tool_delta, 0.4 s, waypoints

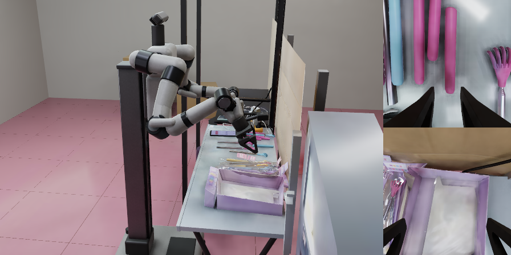R 246 587 1399, 55 83 -5, -10 1 -99, 89. L 303 787 2073, 30 95 -6, -19 0 -98, 29. Base. Camera 828, 0 34 94, 100 0 0

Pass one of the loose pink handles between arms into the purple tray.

R500500500 L501497527500500500501 B500500500
